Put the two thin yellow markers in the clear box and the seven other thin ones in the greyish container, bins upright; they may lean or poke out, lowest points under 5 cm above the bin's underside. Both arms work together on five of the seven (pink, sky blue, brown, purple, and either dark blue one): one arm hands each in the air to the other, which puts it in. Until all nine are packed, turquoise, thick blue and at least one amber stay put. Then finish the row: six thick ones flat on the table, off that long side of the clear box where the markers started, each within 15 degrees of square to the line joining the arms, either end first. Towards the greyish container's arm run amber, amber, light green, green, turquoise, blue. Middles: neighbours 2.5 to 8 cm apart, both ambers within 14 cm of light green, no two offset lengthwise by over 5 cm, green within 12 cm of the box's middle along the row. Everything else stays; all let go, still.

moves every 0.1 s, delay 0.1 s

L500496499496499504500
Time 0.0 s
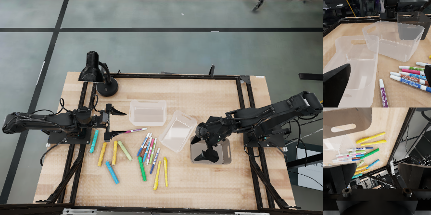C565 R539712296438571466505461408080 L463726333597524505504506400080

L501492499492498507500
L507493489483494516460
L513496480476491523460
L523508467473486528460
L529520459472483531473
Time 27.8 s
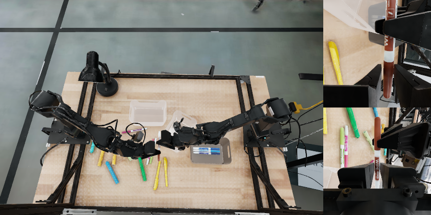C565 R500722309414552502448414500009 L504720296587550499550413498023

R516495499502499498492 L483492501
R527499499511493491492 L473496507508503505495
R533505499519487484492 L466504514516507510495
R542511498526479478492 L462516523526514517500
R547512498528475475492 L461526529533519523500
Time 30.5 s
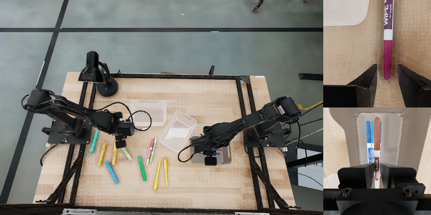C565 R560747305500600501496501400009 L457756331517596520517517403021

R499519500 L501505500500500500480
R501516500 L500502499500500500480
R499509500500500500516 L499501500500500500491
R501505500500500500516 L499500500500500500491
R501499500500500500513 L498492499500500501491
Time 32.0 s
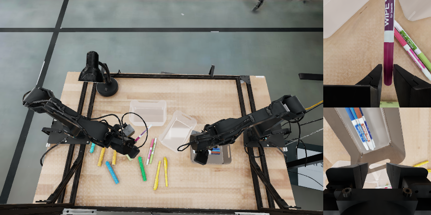C565 R541730305465594500448481417033 L481733309558579520569466437010

R455484499484534525500 L543474467476472470491
R454484499480533525500 L541475469475475472491
R454484499478531525500 L538475470474478473491
R456484498476527524500 L532479476478483478491
R457484498475525524500 L526484481481487482491
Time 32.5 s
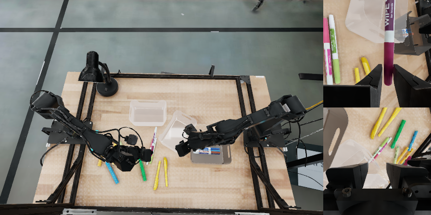C565 R520723304432573501432437462033 L498722296580557520560421484011

R464488499477520520500 L517490488488492488491
R471490499480515517500 L510493492492495492491
R482494499487509511500 L505497496496498497491
R488496500492505507500
R495499501497502503500
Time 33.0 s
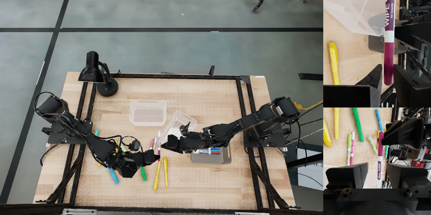C565 R506719304415553502447415498033 L503719292585549520550414498011

hold
hold
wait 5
R494503500
R488507500
R485507499
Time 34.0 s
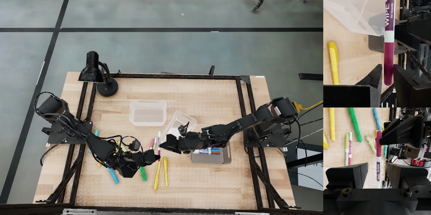C565 R503721304415552502448415499033 L503719292585549520551414498011

R486506499
R491503500500500500467
R496502501500500500467
R499499500499500500479
R500501500500500500492
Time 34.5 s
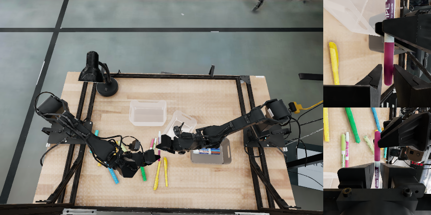C565 R500722304414552502448414499009 L503720292585550520551414498011

R500501499500500500492
R500501499500500500492
L499499500501500500516
L499499500500500500516
R508498499501499499492 L490495498500500500513
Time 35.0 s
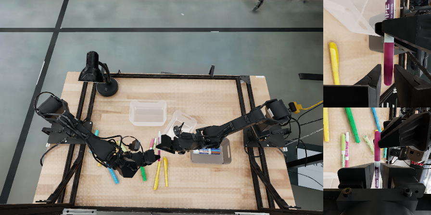C565 R500722304414552502448414499009 L503719292585549520551414498023

R516494500502499498492 L482492496
R528499500510493491492 L478501495500502511488
R536506501519487484492 L479511496500504521488
R546510501525479478492 L483528497500508534493
R551511501528475475492 L486540496499511542500
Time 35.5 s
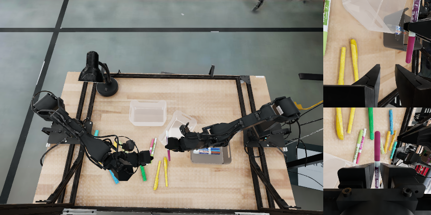C565 R515723304426568502435430472009 L494722290571569517570429495014

R554512502526471474492 L488545498498513546500
R555513501524468473492 L487546496496514547500
R554511501520466474492 L490539497495513540500
R554511501518465474492 L490533498494511533500
R553511502514464475492 L495525498496507519500
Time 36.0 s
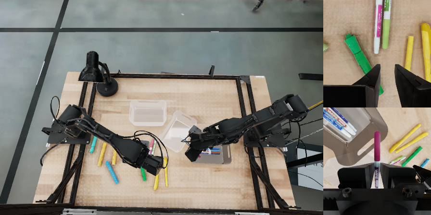C565 R543728305465594501446481418009 L489743289507600502598493480014

R553511502511463475492 L498520499498503508500
R544508501507468479492 L500511500
R536506500503474483492 L501504500
R523504500501483489492
R515504500501489493492
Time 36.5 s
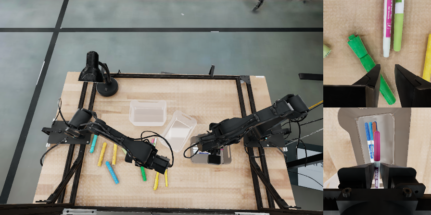C565 R564732305498600501491500400009 L488749289500600500597500477014

R506502500500495497492
hold
hold
hold
hold
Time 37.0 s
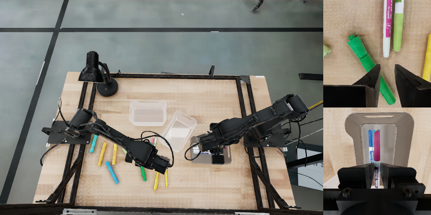C565 R565732305500600501495501400009 L488748289500600500597500477014

hold
L499493500
L499484500
L500488500
L500496499
L500508499
L501515499
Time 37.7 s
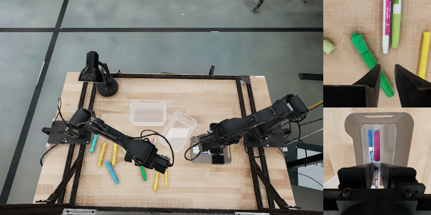C565 R565732305500600501495501400009 L488747289500600500597500477014

L500511500
L500504500
hold
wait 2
L500491500
L499484501
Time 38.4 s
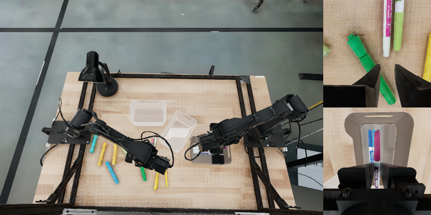C565 R565732305500600501495501400009 L488747289500600500597500477014

L500488500
L500497500
L501508500
L501515499
L500511500
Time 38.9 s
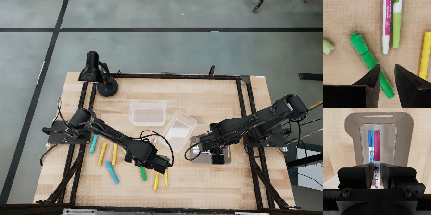C565 R565732305500600501495501400009 L488748289500600500597500477014

L500504500
hold
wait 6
L500492500
L499484500
L500488500
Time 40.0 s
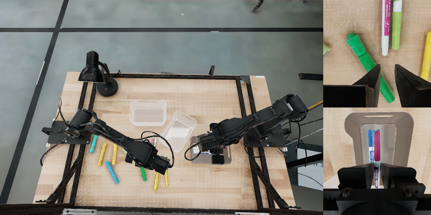C565 R565732305500600501495501400009 L488746289501600500597500477014

L499498500
L501508499
L501515499
L501511499
L500504500
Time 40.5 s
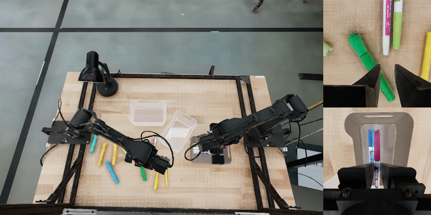C565 R565732305500600501495501400009 L488749289500600500597500477014

hold
hold
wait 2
R500508500 L500508500
R499516499 L501516500
R499531498 L500518500
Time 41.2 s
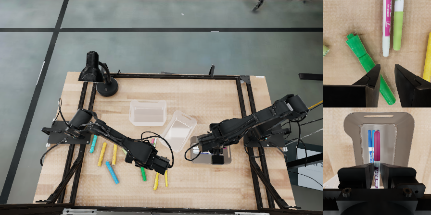C565 R565737305500600501495501400009 L488752289500600500597500477014

R499541498 L500514500
R500538498 L501510500
R499528499 L500509500
R499519499 L500508500
R499515500 L500507501
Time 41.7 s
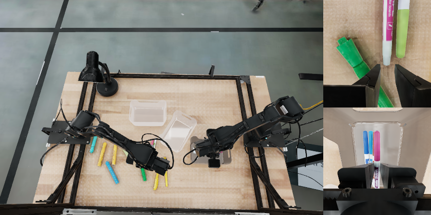C565 R565751304500600501495501400009 L488757288500600500597500477014

R500508500500501500516 L501504504
R500504501500501500516 L501502508
R500499500500500500513 L502501511
R500496500 L502499511
R499488500500501500500 L501500507501500500486
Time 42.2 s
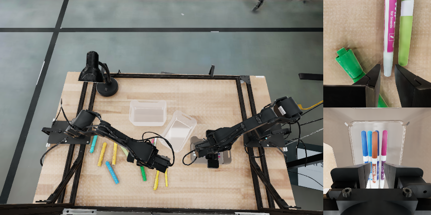C565 R565752304500600501495501400024 L489758292500600500597500478014

R499480500500502501500 L501499503501500500486
R490469501499513509510 L500500499500500500492
R481463503498525516510 L500500500500500500493
R470467504494535522506 L499491501500500500493
R466473503490538526500 L499482501
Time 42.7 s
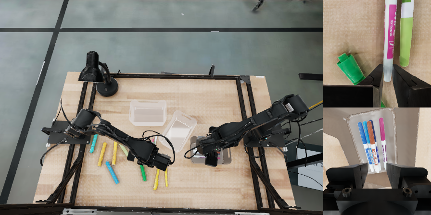C565 R558739305482598501467495406033 L489757292500600500597500477009

R458476501486538527500 L502463500500499493493
R452475500483537527500 L505449500500497487493
R445475498479535527500 L514450499498494471493
R440475497477533527500 L520457498497492460493
R439477495475529526500 L523464497496491454493
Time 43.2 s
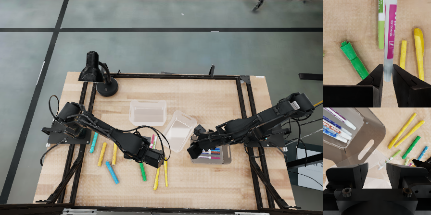C565 R532727305438579501432447450033 L494736292535594500592466484009

R439477495473526525500 L523464497495491454493
R449481495476520521500 L519470499494493461493
R457483496480515517500 L516474499494495467493
R472490497487509510500 L511482500496496478493
R483493498492505506500 L507489499498498486493
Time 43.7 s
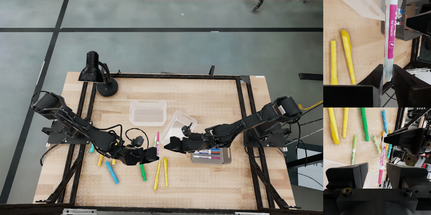C565 R508719303416554502446416496033 L503721290584554499554416498009

R492497500497502503500 L503495500499499494493
R497499500 L501498501
hold
hold
hold
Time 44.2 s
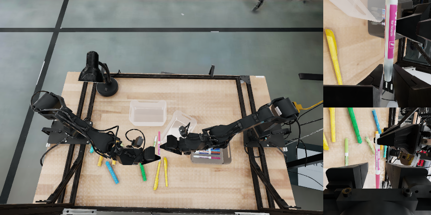C565 R506718303415552502448415499033 L504720290586550499550414499009

R494504500
R487507500
R485507500
R487507500
R492504500500500500467
R496501500499500500467
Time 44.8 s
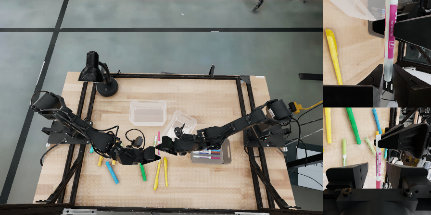C565 R500722303415552502448415499015 L504720291586550499550414499009

R498499499499500500479
R500501499500500500492
R500501500500500500492
R500501500500500500492
L499500499501500500518
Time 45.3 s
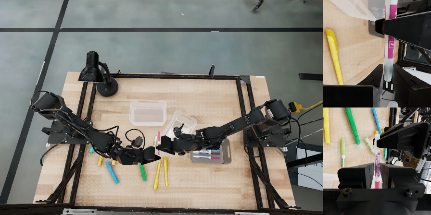C565 R500722303415552502448415499009 L504720291586551499551414499010

L499499500500500500518
R508497500501499499492 L491495501500500500514
R516494500502499498492 L482492500
R528499500510493491492 L480500500503500510500
R536505501519487485492 L481509501506500519500
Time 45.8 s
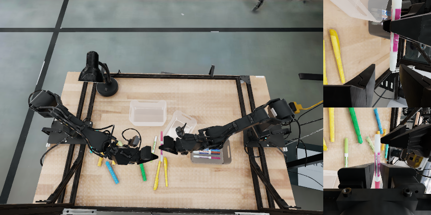C565 R508721303419558502442420488009 L498718291582557501557418496025

R547511502525480478492 L486524503511501533500
R553513502528475475492 L492537503513502542500
R555512502526471473492 L494541503513503546500
R555512502524469473492 L493542502512504546500
R556512502520466474492 L496539502510503538500
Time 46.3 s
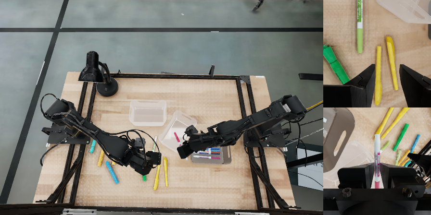C565 R535727304452588501436466431009 L494737293525595516596478482025

R556512502518464474492 L497538503507503530500
R554511502514464475492 L499530502504502517500
R553511502511464475492 L499522501502501508500
R545509502507469479492 L500510500
R537507501504474482492 L500504500
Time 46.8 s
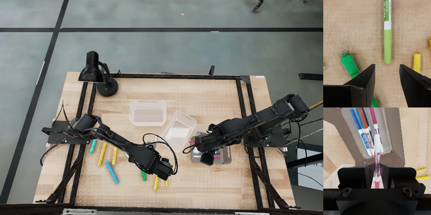C565 R560731304492600501481500402009 L493749293504598521598501479025

R524504501501483489492
R515503500500489493492
R507502500500495497492
R502500500
hold
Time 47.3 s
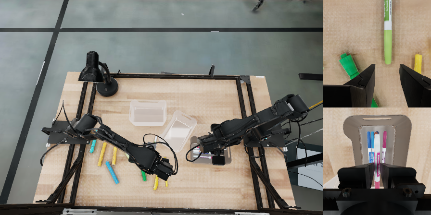C565 R566732304500600501494501400009 L493749294504598521598501479025

hold
R500508500 L502504504499499496496
R500516500 L503508510498497492500
R499531500 L502511509499498493500
R499541500 L502510505499499496500
R499537500 L502513503
